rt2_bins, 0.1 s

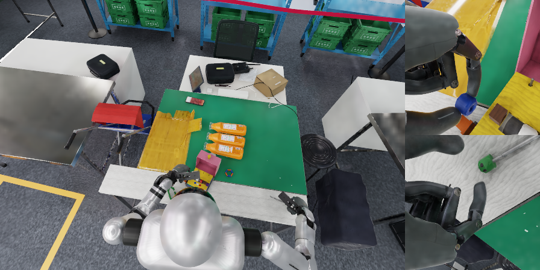R 286 -579 50, 21 21 -96, 92 -38 12, 35, tips 16 99 122, 8 133 140, -4 97 79, -24 102 82, -45 98 76. L 398 81 95, 6 -36 -93, -90 38 -20, 17, tips 5 -109 111, -4 -127 140, -11 -95 78, -31 -98 78, -52 -94 71. Camera -85 -23 1341, 54 2 -84, 8 -100 3

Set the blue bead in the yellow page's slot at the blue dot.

0 128 128 128 128 128 128 162 128 128 128 128 128 128 128 128 128 128 128 128 128 128 128 128 117 121 129 128 130 255 128 128 128 128 128 128 128 128 128 128 128 128 128 128 128
